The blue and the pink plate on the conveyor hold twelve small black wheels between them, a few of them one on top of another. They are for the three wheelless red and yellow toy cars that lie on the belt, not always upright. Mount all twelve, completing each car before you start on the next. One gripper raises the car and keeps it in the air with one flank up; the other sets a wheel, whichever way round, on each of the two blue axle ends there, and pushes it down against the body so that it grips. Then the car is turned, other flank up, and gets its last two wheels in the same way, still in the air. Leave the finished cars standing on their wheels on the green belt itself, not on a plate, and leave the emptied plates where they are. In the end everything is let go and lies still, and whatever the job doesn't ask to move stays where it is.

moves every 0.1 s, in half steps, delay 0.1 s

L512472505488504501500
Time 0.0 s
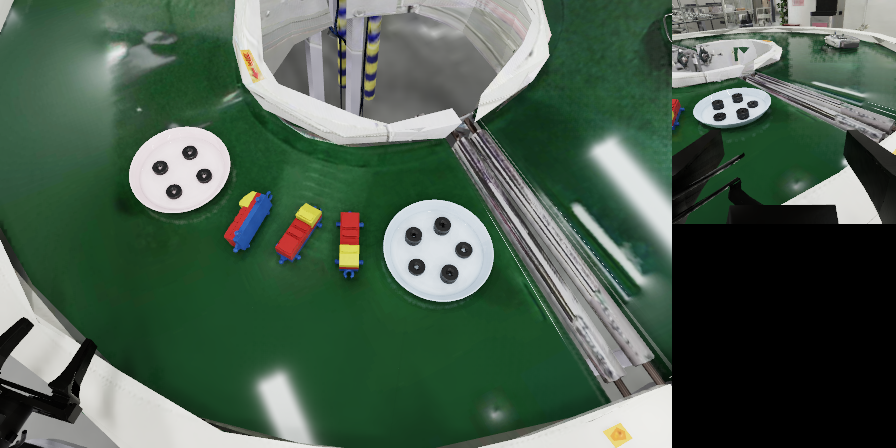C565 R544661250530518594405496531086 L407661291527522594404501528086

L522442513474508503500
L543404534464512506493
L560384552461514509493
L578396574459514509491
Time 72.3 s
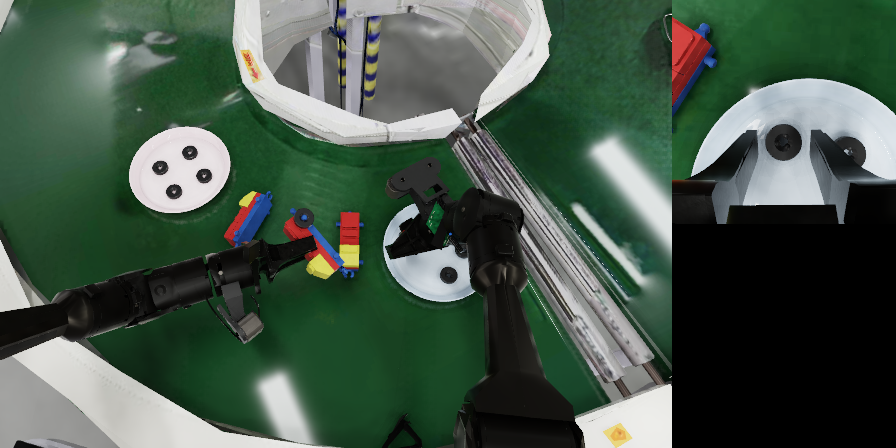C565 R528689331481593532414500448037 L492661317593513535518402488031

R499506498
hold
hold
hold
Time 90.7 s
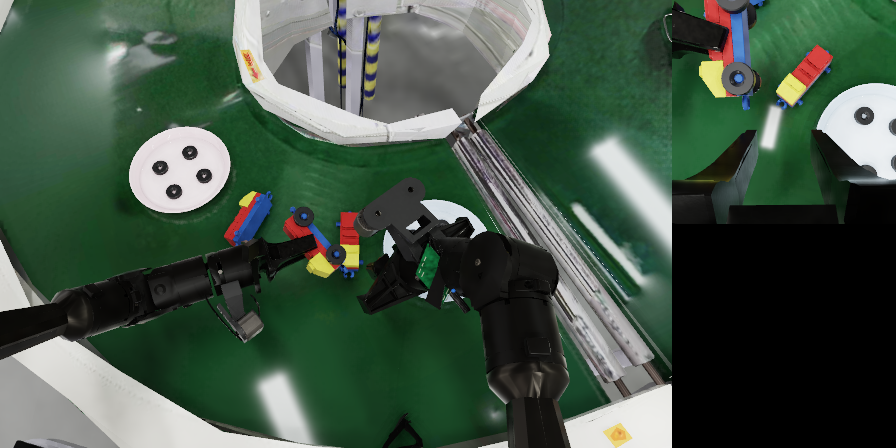C565 R517658305473589536415495448037 L492661317593512535517402488031

R660544487497600490500 L498506501
R659538481504598491500 L498506501
R638526483510582491500 L498506501
R617516486512566490500 L500506500
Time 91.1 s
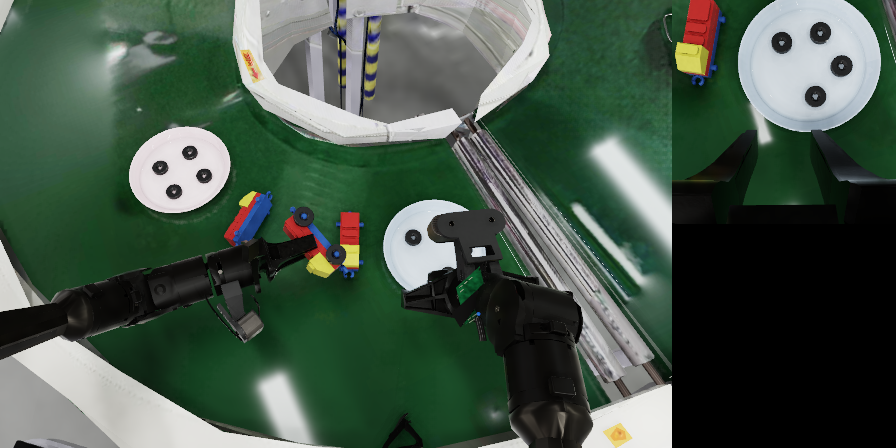C565 R535666301494592539400497493037 L492661317593512535517402488031

R572504497510538491500 L500506500
R538498504506518492500 L498506501
R524494510504506491500 L498506501
R522492513504502491500 L500506500
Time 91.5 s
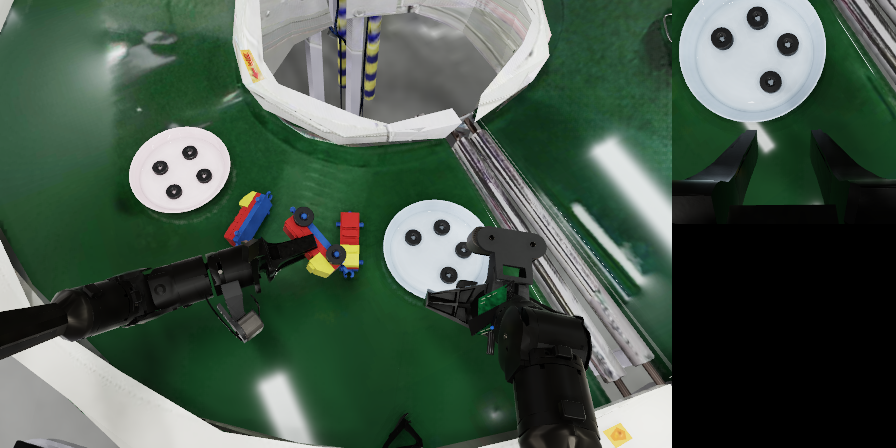C565 R542669298503591540401497516037 L492661317593512535517402488031

R522492513506500490500 L498506501
R520492513506498490500 L498506501
R520492513506498490500 L500506500
R520494513506498490500 L500506500
R521492515506498490500 L498506501
R521492515506498490500 L498506501
R523492514506498490500 L498506501
R523492514506500490500 L498506501
R521492515506500490500 L498506501
R521492515506500490500 L498504501
R521492515506498490500 L498504501
R521492515506498490500 L501508533482484503490
R521492515506498490500 L500512568466470505490
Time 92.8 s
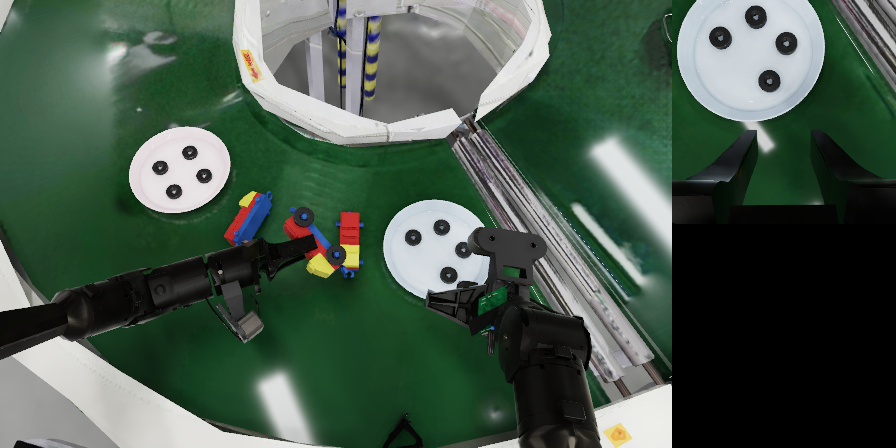C565 R542669298504592540401497516037 L492661318593513535518402489031

R521492515506500490500 L495504603444450501490
R521492515506500490500 L488498622431438496490
R521492515506500490500 L478496614422430488490
R521492515506498490500 L472494601419428483490
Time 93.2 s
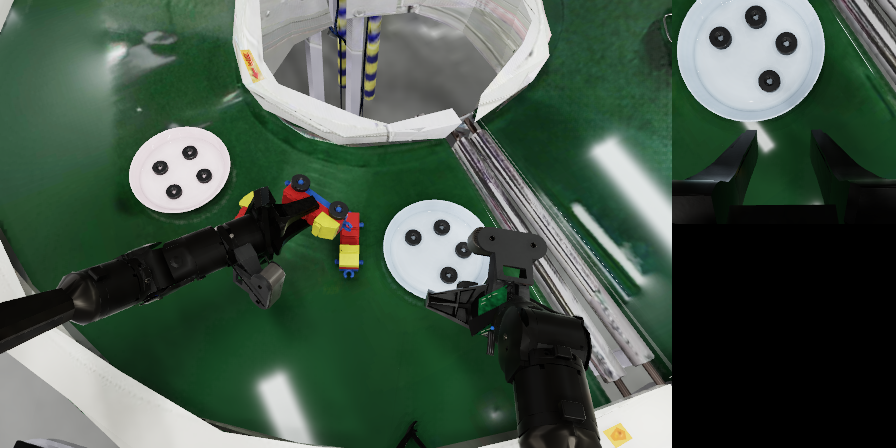C565 R542669298504592540401497516037 L492660334581525553516404521031

R521492515506498490500 L469498575420428481490
R521492515506498490500 L467502559421430478490
R521492515506500490500 L468512536419430477490
R521492515506500490500 L470518521416428475490
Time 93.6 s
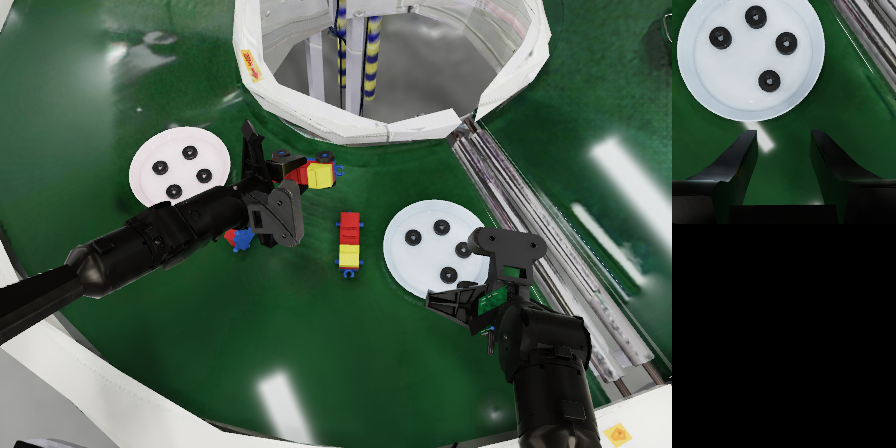C565 R542669298504592540401497516037 L487659348559544568487422562031

R518492514504500491500 L472526504419428477490
R518492514504500493500 L473530491420430481490
R516492512504500493500 L474536472421430484490
R516492512504500493500 L474540457422432488490
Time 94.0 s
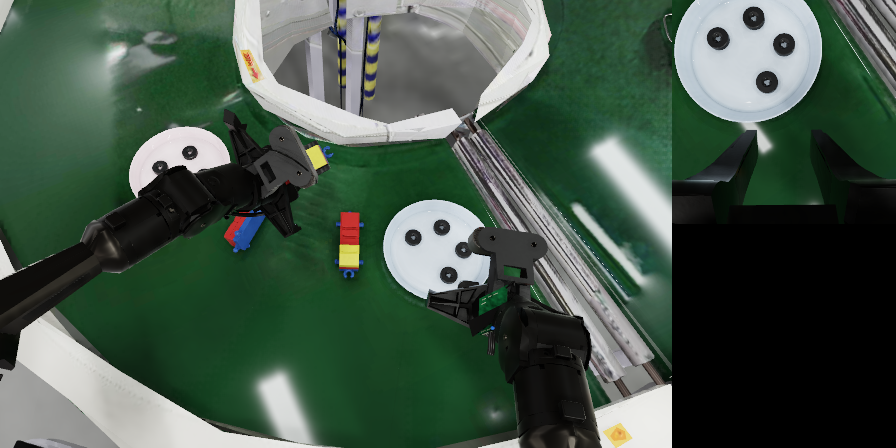C565 R543669298505591540401498516037 L484662351540567563448460575031

R516492514504500493500 L475538439422432495490
R516492514504500493500 L475534424423434499490
R516492512504500493500 L473550426437448503490
R514492513504500493500 L470566436452462507490
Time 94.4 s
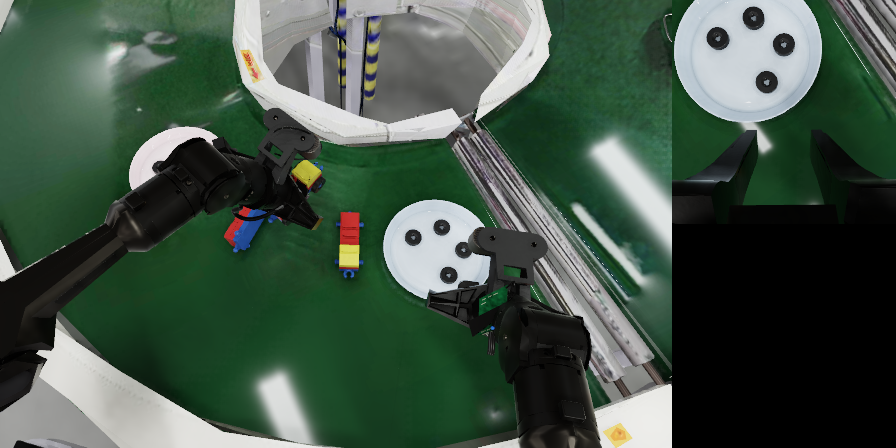C565 R543669298505591540401498516037 L482668343526587543419496558031

R514492513504500493500 L478568465475480509490
R514492515505500495500 L486562487491494507490
R514492513505500495500 L482536495498500509490
R514492513504498493500 L474514495499502511490
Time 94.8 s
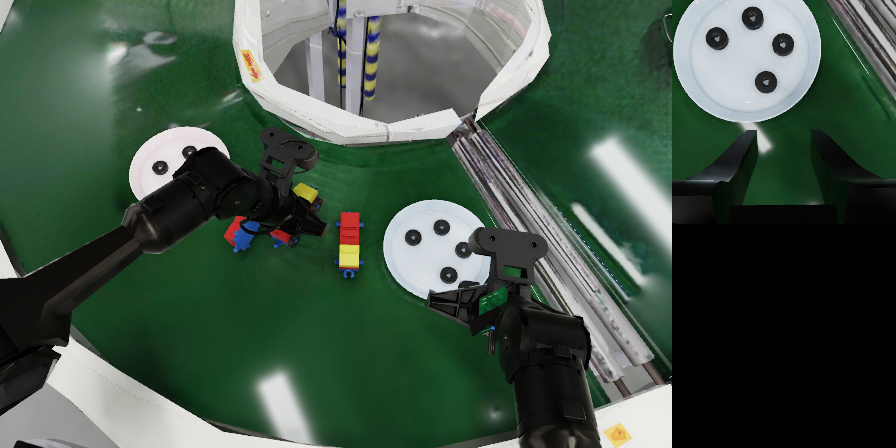C565 R543669298505591540401498516037 L482678339523591534412504547031

R514492513504498493500 L471502492497502513490
R514492513504500493500 L471500492497502513490
R514492515505500495500 L473500491497502513490
R514492513505500495500 L473500491497502513490
R514492513504498493500 L471502492497502513490
R514492515504500493500 L471500492497502513490
R514492513504500493500 L471500492497502513490
R514492513505500495500 L473500491497502513490
R514492515505498495500 L473500491497502513490
R514492513504498493500 L473500491497502513490
R514492513504500493500 L471500492497502513490
R516492512504500493500 L471500492497502513490
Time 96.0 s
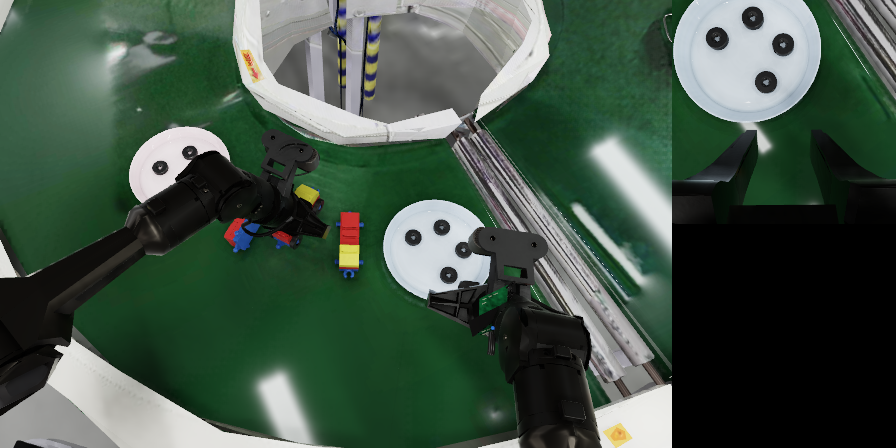C565 R543669298505591540401498516037 L482679339523591534412504547031

R514492515505500495500 L475500492499502511490
R514492515505500495500 L478498494498502509490
R514492513504500493500 L479498493498502509490
R514492513504498493500 L479498493498502509490
R514492513505500495500 L479498493500502508490
R514492515504498493500 L478498494500502508490
R514492515505500495500 L480498495498502509490
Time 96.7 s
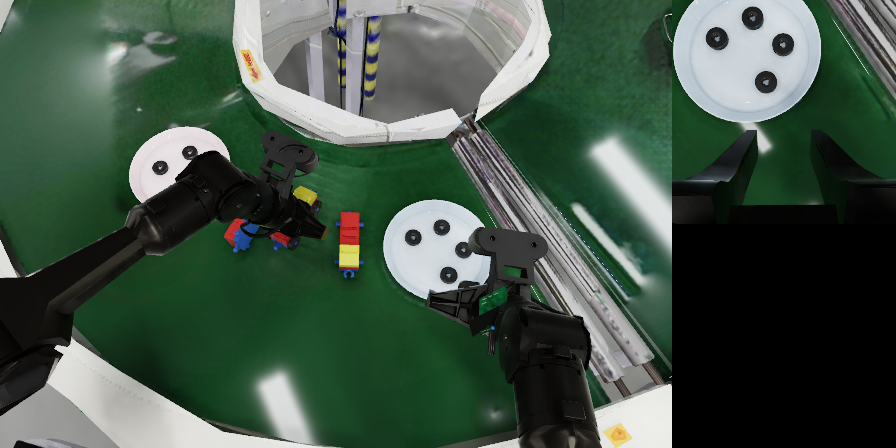C565 R543669298505591540401498516037 L481679339522592534412504547031

R514492513505500495500 L480498495500502508490
R514492513505500495500 L481496497500502508490
R516492514504500493500 L480498495500502508490
R514492513504500493500 L480498495500502508490
R514492513504500493500 L480498495500502508490
R514492515505500495500 L480498495498502509490
R514492515505498495500 L482498495498502509490
R514492513504498493500 L484498494498502507490
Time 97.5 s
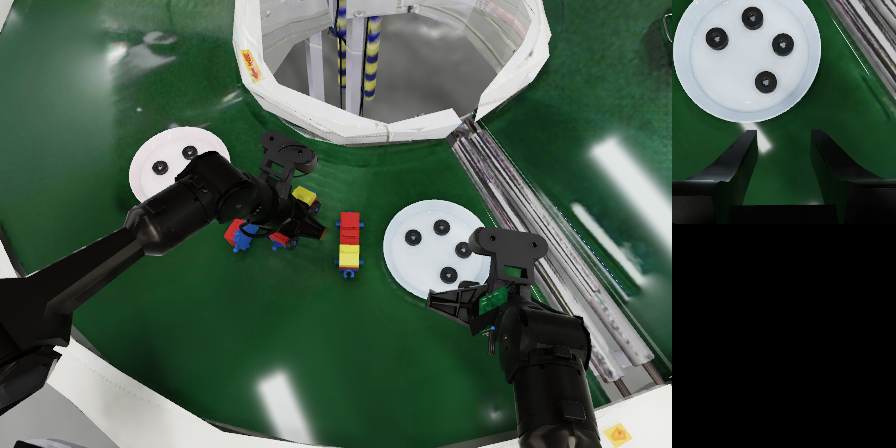C565 R543669298505591540401498516037 L481679339521592534412503547031

R514492513504500493500 L484498496500502506490
R516492512504500493500 L485496498500502506490
R514492513505500495500 L487496497500502506490
R514492515505500495500 L487496497500502506490
R514492513504498493500 L487496497500502506490
R514492513504498493500 L487496497500502506490
R514492513504500493500 L487496497500502506490
R514492513505500495500 L489496497
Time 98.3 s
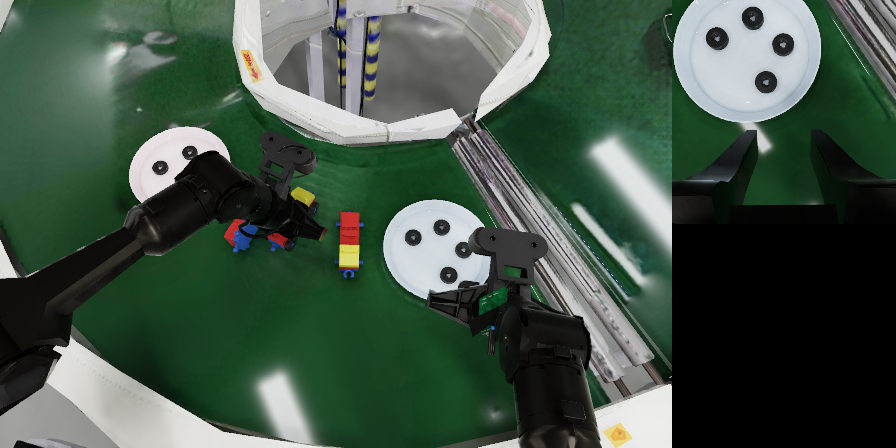C565 R543669298505591540401498516037 L480679339520592533412502547031

R514492515505500495500 L491496498
R514492515504500493500 L496498499
R514492513504500493500
R514492513505500495500
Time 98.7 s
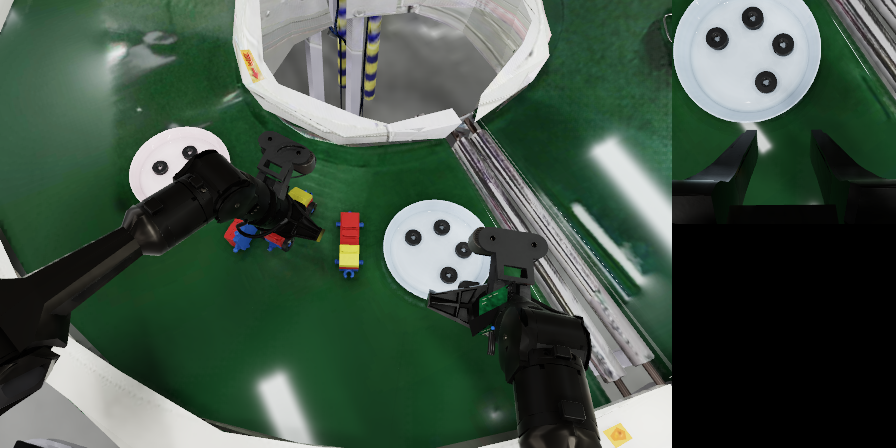C565 R543669298505591540401498516037 L479679338519592533412501548031

R514492513505498495500
R514492513504498493500
R514492515504500493500
R516492514504500493500 L501516502
R514492513505500495500 L502532506502500499490
R514492513505498495500 L502544506
R514492515504498493500 L501552504
R516492512504500493500 L501552504
R516492512504500493500 L501550504
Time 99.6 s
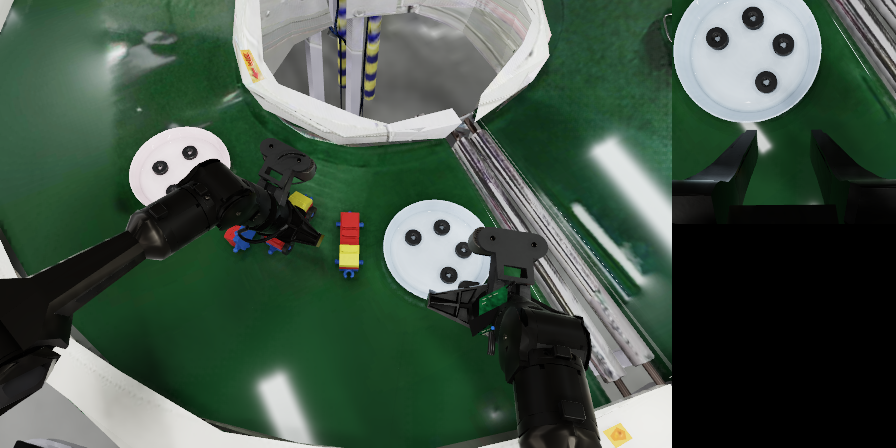C565 R543669298505591540401498516037 L479683338519592534413500549031

R514492515505500495500 L503542503
R514492513505500495500 L503534503
R514492513504500493500 L502524501
R514492513504500493500 L502518501
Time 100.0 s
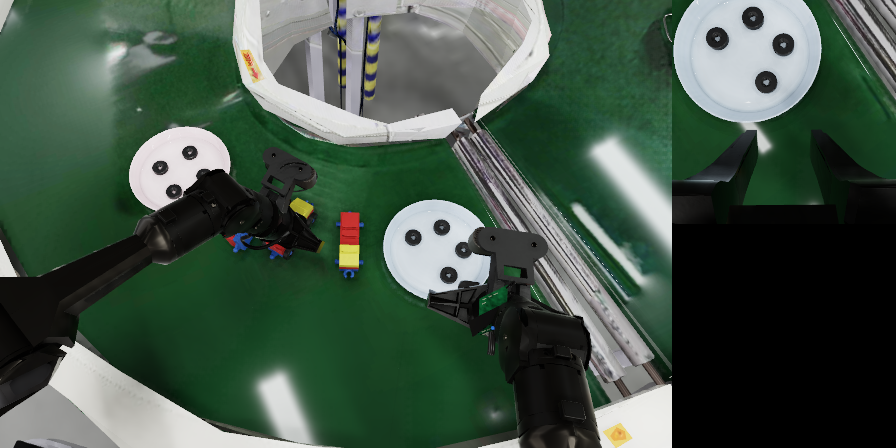C565 R543669298505591540401498516037 L479688338519592534413500549031

R514492513505500495500 L501512502499498498515
R514492513505498495500 L501508502499498498515
R514492515504498493500 L501506502500498500512
R516492514504500493500 L501506502
